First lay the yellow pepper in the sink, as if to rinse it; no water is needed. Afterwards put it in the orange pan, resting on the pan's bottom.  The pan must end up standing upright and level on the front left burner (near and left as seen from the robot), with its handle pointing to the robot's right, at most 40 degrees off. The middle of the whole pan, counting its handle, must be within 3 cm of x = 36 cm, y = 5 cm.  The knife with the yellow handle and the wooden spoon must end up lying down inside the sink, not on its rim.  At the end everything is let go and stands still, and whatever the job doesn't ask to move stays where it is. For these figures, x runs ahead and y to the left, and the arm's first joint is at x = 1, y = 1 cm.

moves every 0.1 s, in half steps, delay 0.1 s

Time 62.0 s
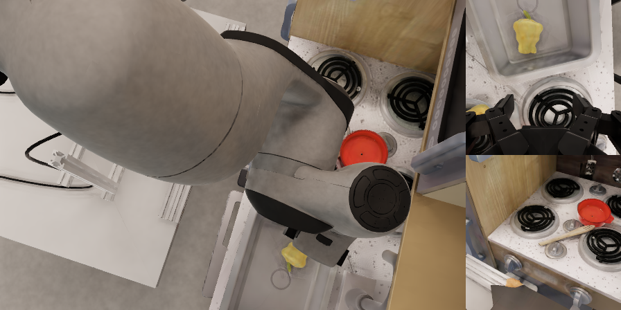C578 R537698271497600509410494544074e466550293

R481488626498406510491
R480496628500406504474
R480504628499408502482
R480510617497412497465
R483516605497416492479
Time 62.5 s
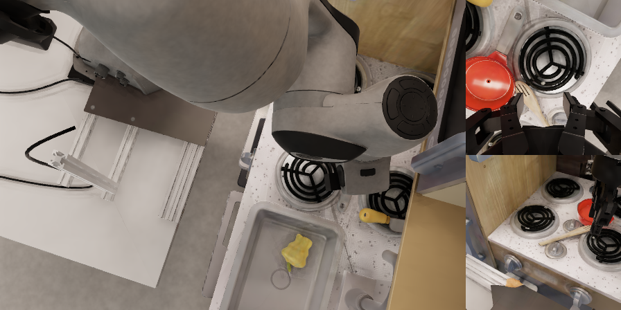C578 R540696293492599510401493489051e470547299

R482518581497436492480
R482516560496452494495
R482512534497472497500e516490524
R481508516496486498500
R478508502496494500500
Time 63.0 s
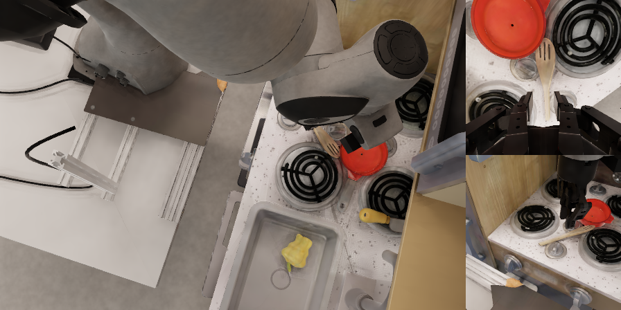C578 R541698309494600508413499450028e473547300

R475508498
R475508498
R477506499
R477504497
R483502495493500501500
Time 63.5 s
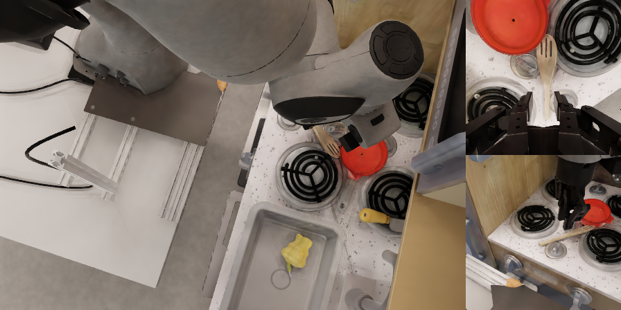C578 R541699310495599509414500448028e473547301

R489500491493500501500
R493498491494500500500
R499498493
hold
hold
